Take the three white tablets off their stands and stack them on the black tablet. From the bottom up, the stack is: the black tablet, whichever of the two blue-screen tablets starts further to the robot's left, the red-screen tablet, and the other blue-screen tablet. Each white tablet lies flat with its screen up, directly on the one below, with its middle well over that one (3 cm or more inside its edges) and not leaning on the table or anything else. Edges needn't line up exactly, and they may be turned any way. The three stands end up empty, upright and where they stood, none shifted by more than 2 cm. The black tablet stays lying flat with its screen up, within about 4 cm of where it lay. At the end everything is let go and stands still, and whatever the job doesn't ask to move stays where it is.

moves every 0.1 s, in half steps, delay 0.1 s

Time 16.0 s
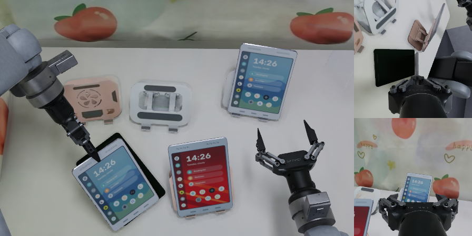C573 R559769334485527595599498516103e586746173 L457780314547569445541428445008e417657304

L476552530504500502500
L478554528504500502508
L482556525504500504500
L484558523504500504508
L489554519
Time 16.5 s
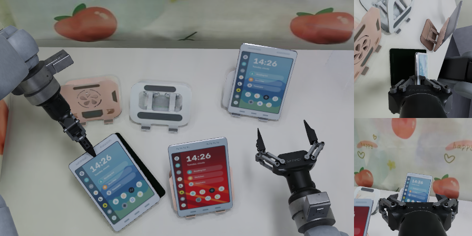C573 R559769334485527595599498516103e586746173 L452793320546571447543430443015e419668307

L491546515502500502508
L495536510
L498520506e494520498
L500516504502500500500e492516499
L500516504
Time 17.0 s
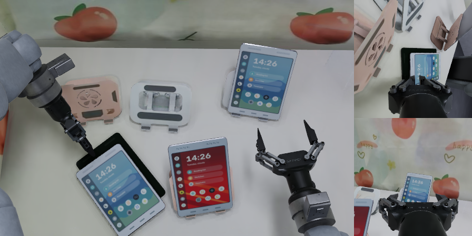C573 R559769334485527595599498516103e586746173 L451802322545573448543432441013e420676308

L500518500
L500518500
L502516502
L502514502
L502514502500500500500
